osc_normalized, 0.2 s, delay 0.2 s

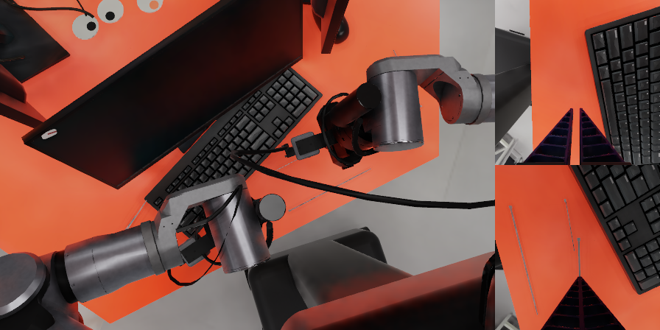R 281 -47 59, 0 24 -97, 100 4 1, 1. L 188 176 62, -2 9 -100, 95 31 1, 11. Camera 203 138 866, 10 -3 -99, -30 -95 0

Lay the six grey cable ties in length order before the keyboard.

[-0.065, 0.105, -0.051, 0.003, 0.001, 0.061, 1.00, -0.049, 0.162, 0.002, -0.023, -0.006, 0.031, 0.79]
